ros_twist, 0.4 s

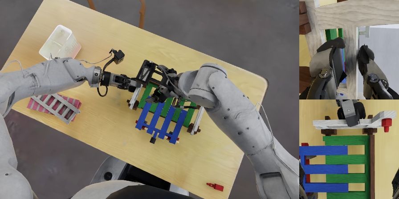R 416 119 209, 0 64 -77, 100 0 0, 119. L 420 185 120, 27 -93 -25, -2 -26 96, 16. Camera 204 42 920, 22 9 -97, 39 -92 0

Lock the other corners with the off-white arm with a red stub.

right_twist: {linear: {x: 0.000, y: 0.000, z: 0.000}, angular: {x: 0.00, y: 0.00, z: 0.00}}
right_gripper: {position: 0.120}
left_twist: {linear: {x: 0.000, y: 0.001, z: -0.005}, angular: {x: 0.00, y: 0.00, z: 0.00}}
left_gripper: {position: 0.000}
